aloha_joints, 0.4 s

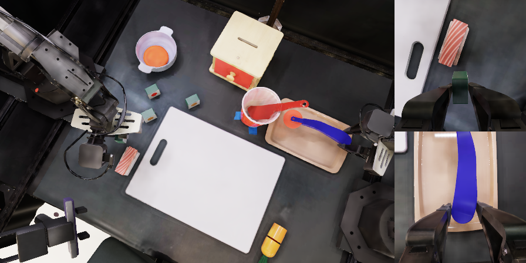R joints -72 -22 65 48 43 -106, 161 -300 68, 4 54 -84, 100 0 5, 32. L joints -11 -13 48 -10 51 66, -69 227 74, -16 -6 -99, -33 94 0, 20. Camera -118 -12 717, 21 10 -97, 42 -91 0
[-0.198, -0.223, 0.831, -0.176, 0.896, 1.147, 0.37, -1.257, -0.383, 1.139, 0.840, 0.746, -1.858, 0.61]

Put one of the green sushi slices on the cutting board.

[-0.194, -0.233, 0.831, -0.174, 0.897, 1.141, 0.20, -1.261, -0.280, 1.170, 0.924, 0.690, -1.950, 0.32]
